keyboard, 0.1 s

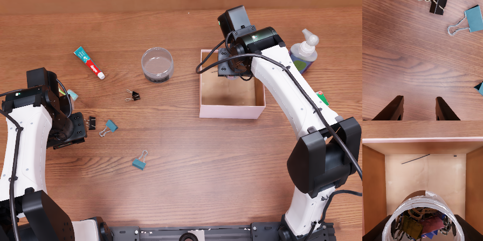R 139 745 417, 1 94 35, 100 -1 -2, 49. L -284 776 219, 1 100 -2, 96 0 29, 29. Camera 908, -1 94 33, 100 1 0

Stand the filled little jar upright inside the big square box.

R> f8 x6 L> x1
